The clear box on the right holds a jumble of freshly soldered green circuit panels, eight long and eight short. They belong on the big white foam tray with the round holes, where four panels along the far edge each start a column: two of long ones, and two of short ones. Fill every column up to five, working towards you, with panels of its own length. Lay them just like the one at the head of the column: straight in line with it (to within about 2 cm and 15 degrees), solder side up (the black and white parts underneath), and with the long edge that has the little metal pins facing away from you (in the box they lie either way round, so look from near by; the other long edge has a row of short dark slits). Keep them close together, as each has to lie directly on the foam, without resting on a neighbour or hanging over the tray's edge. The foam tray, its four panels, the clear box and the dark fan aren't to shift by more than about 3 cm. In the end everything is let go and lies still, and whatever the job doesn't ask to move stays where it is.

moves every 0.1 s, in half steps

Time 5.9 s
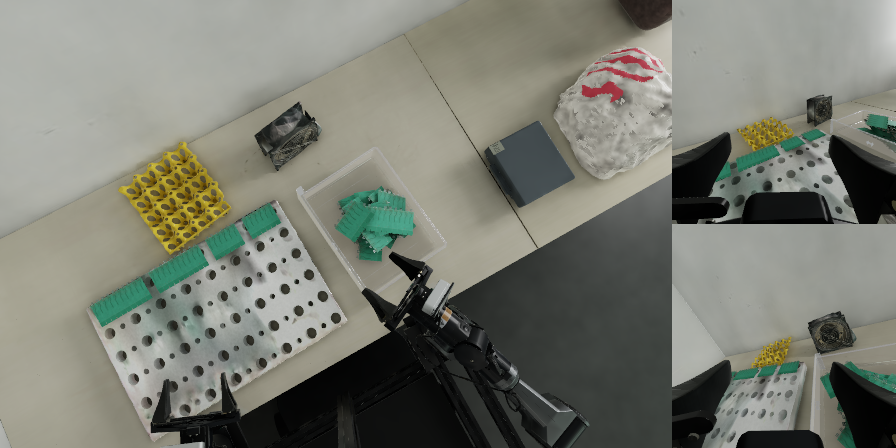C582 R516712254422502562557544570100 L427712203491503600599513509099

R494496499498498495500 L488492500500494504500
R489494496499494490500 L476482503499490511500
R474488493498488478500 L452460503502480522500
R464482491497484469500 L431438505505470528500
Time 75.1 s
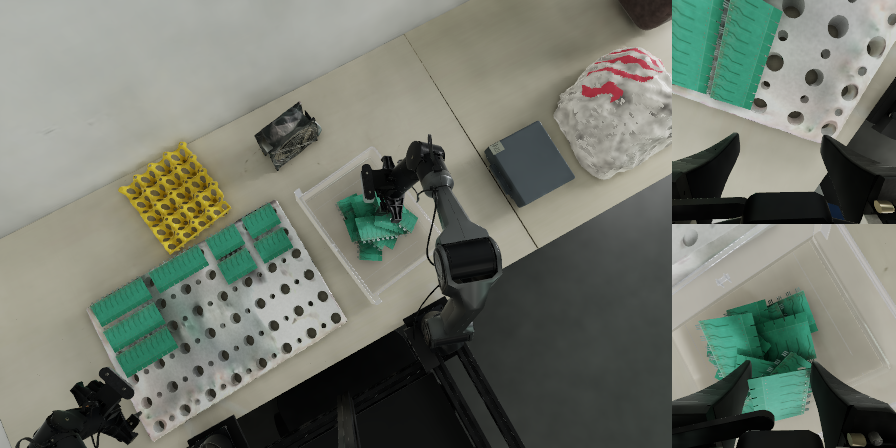C582 R521754298466592480489518598058 L378745183500600498577499436082

R495452504517500507490
R491430504524500511490
R469410490526496510490
R450402479529492509490
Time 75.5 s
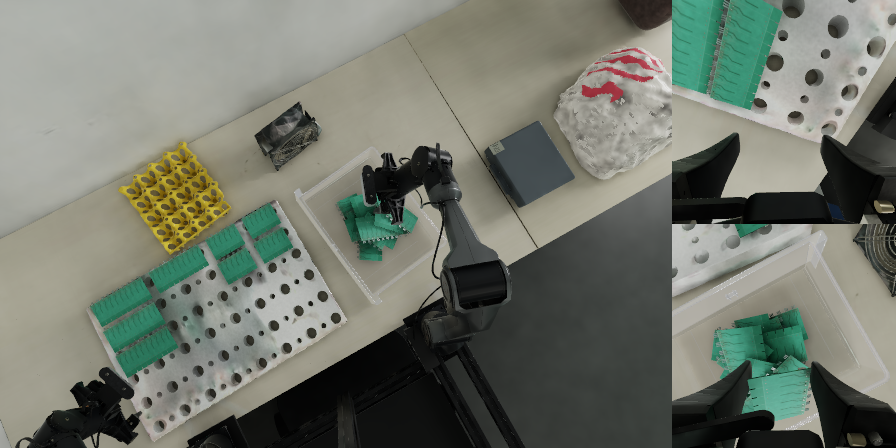C582 R518742297462592491487504599058 L378745183500600498577499436082

R423436462518486496490
R404472450507484483490
R399504447502484471490
R403514451505484466490
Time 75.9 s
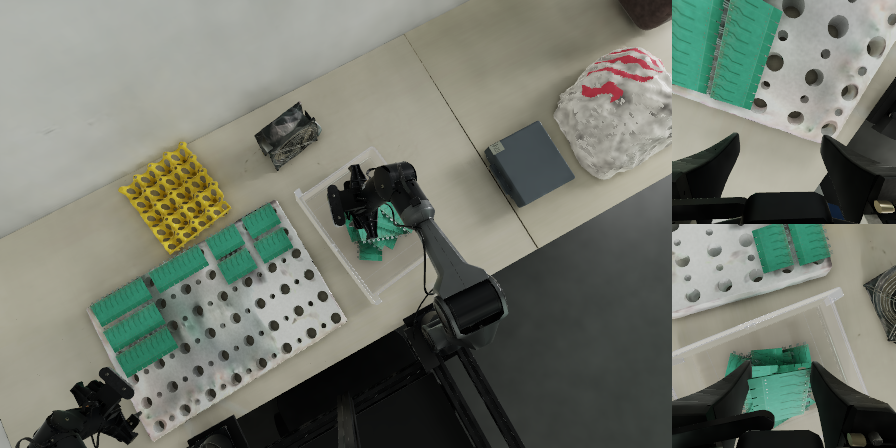C582 R501737288470595492475501597058 L378745183500600498577499436082

R406524451508484465490
R405532448510486465490
R405534441516486467490
R402532437521486470490
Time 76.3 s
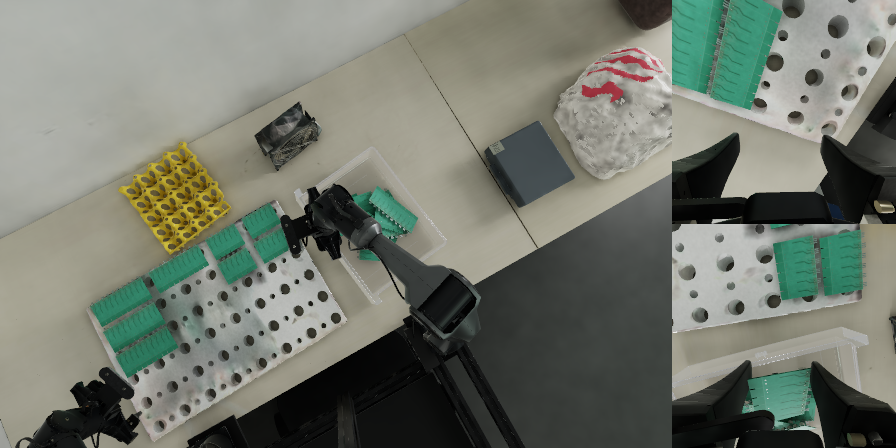C582 R484741276489599495465501594058 L378745183500600498577499436082

R402532430525488475490
R400532424528488479490
R404538417528488483490
R406542414528488486490
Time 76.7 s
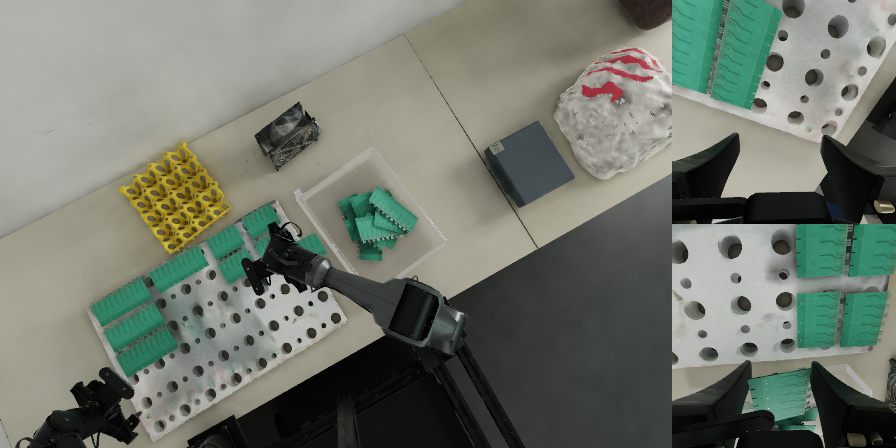C582 R468747261500600508455493589058 L378745183500600498577499436082

R428558431520492484490
R446570452514496483490
R470572479506500485490
R483566498503502486490
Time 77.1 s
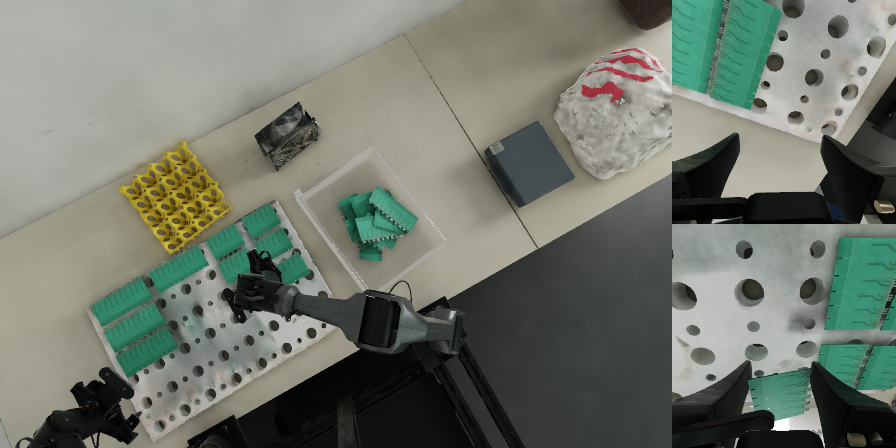C582 R459758251509599513451493587058 L378745183500600498577499436082

R489546508502502492490
R489528512
R492514514
R491506513
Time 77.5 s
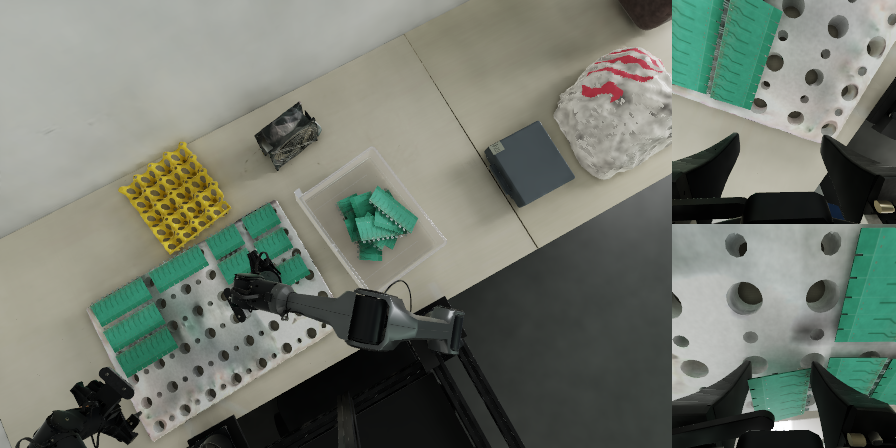C582 R459763250512598512451495587058 L378745183500600498577499436082

R491504511
R491504511
R491504511
R491504511
R494502511
R496502507
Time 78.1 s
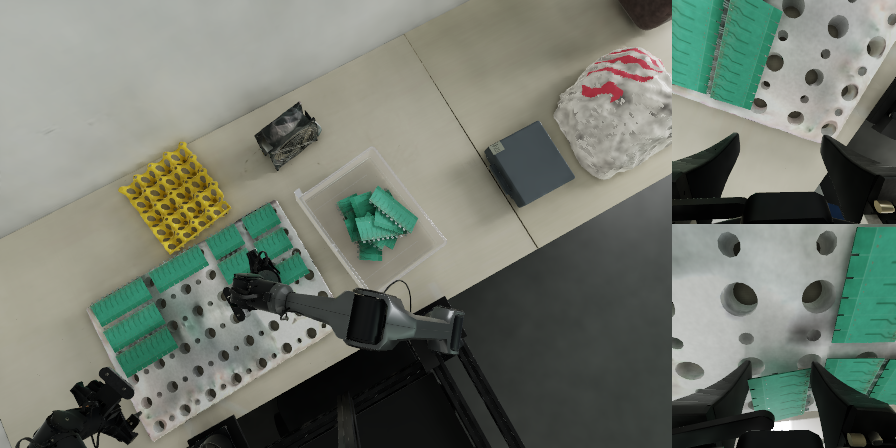C582 R459763251512598514451494587058 L378745183500600498577499436082

R498500504
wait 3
R498504504
R496508507499500497490
R496506507
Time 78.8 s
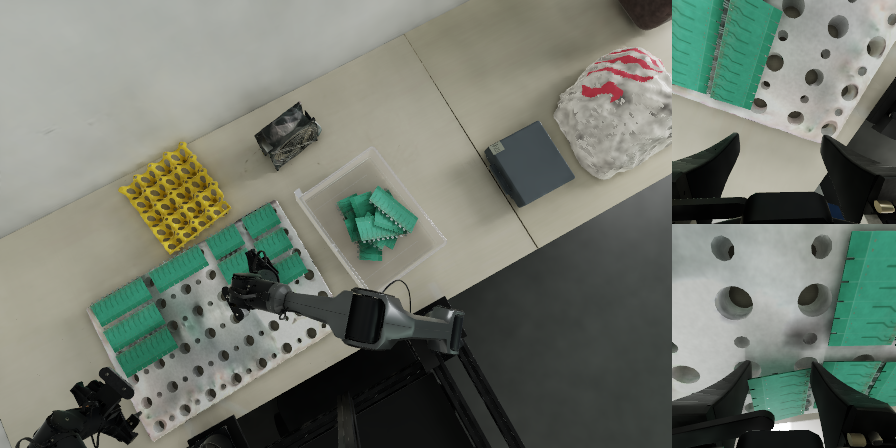C582 R458764252512598514451493587058 L378745183500600498577499436082

R500504504
R503500504
R505500503
R505500503499500497514
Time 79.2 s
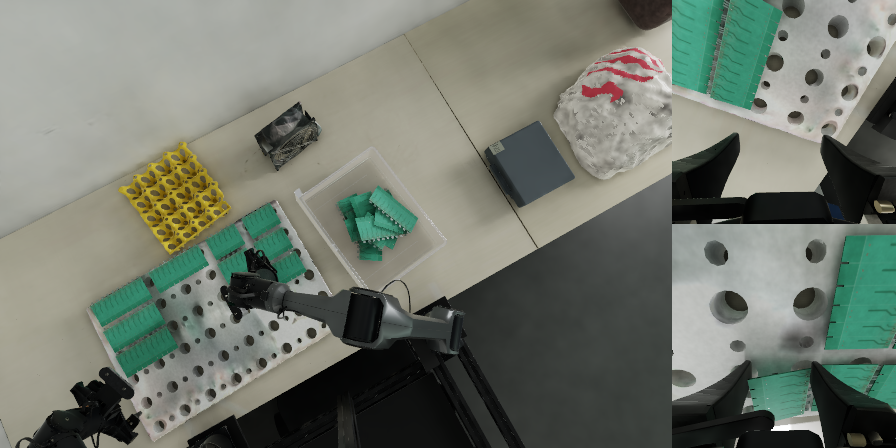C582 R457764252512598514451493587059 L378745183500600498577499436082

R505500503499500497507
R506500501
R504500500
hold
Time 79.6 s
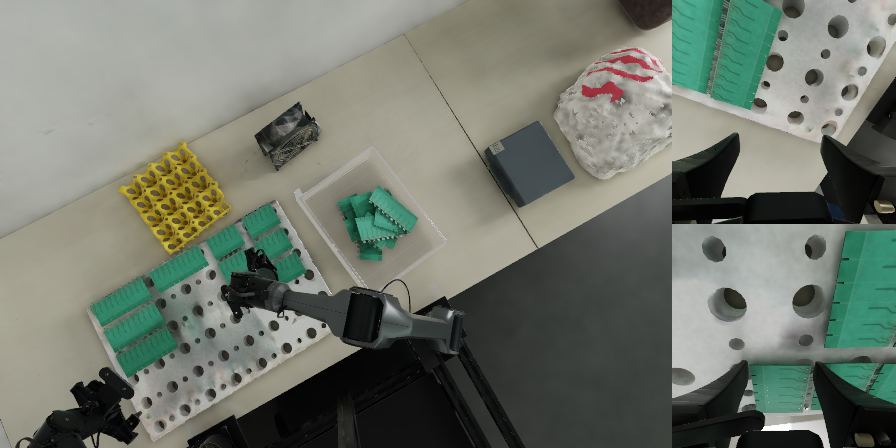C582 R457764253512598514451494587065 L378745183500600498577499436082

hold
hold
R502486501502500505500
R501470503503500511500
R515444518503504515500
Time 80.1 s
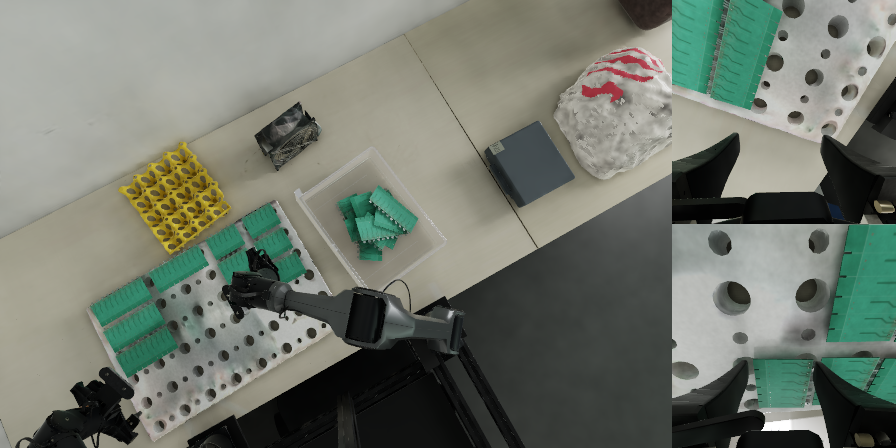C582 R459762253512598514452493587065 L378745183500600498577499436082

R526426535502506517500
R553436570494522515500
R574456593485536515500
R592474603476548514500
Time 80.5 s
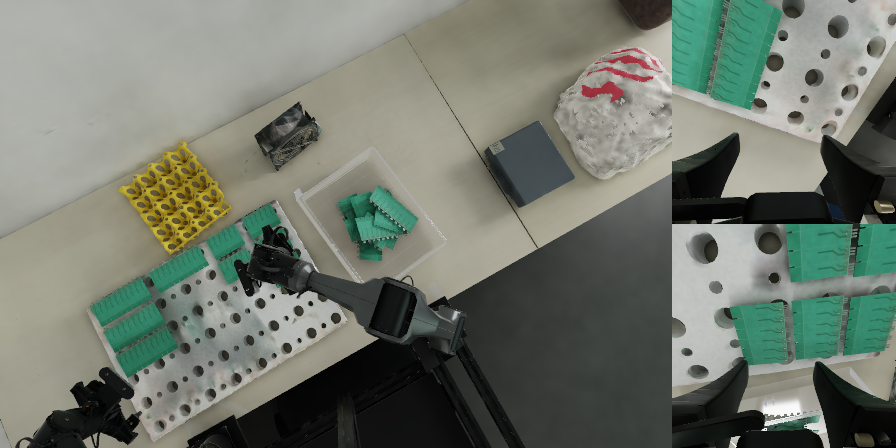C582 R468752265507599509465493593065 L378745183500600498577499436082

R595482600473554515500
R598484592473556520505
R599484586472556521505
R602482581474558527506
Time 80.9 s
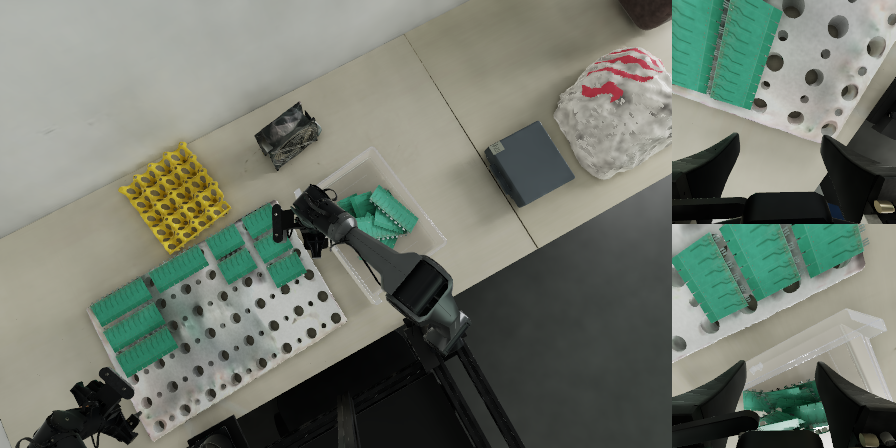C582 R486750283498600493498507600070 L378745183500600498577499436082

R603480577477558529500
R606482572481560531500
R607484570484560533500
R602492563488556530500
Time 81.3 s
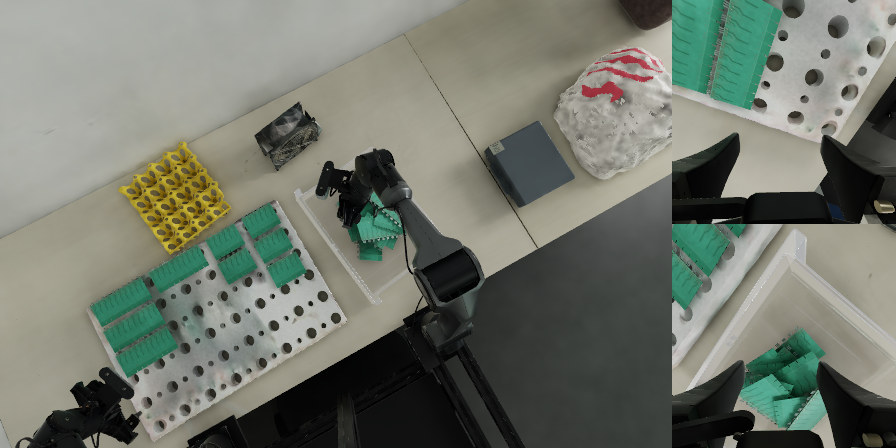C582 R505748296479597485531521593072 L378745183500600498577499436082

R596498557490550526500
R576510544491540520500
R562520536491530516500
R538528523491518509500
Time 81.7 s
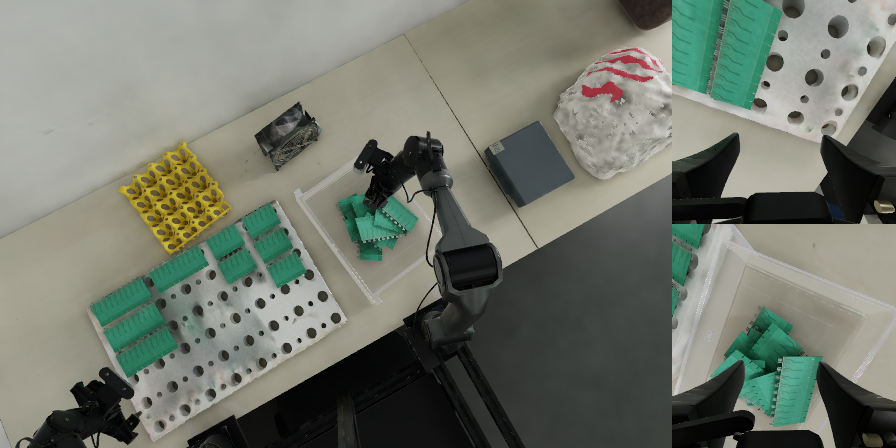C582 R519749304466593487548529583072 L378745183500600498577499436082

R523530513493510505500
R506520506496504503500
R498508504
R494504503
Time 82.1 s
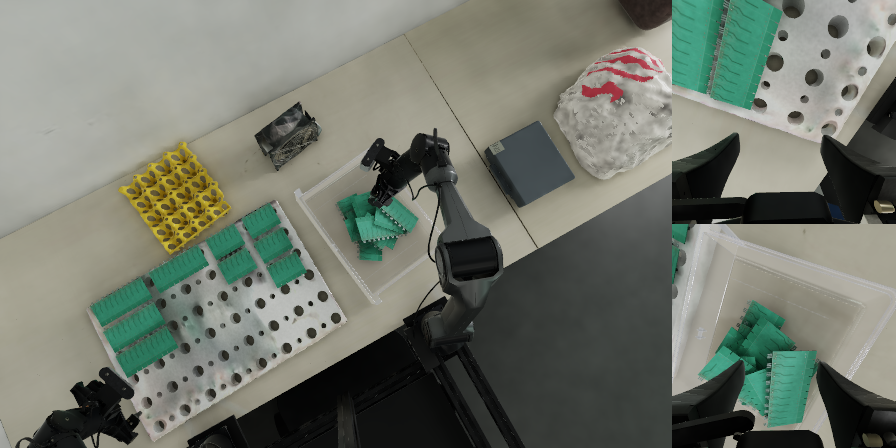C582 R522752304465593485550532581072 L378745183500600498577499436082

R494502503
R494502503
R494502503
R495502502
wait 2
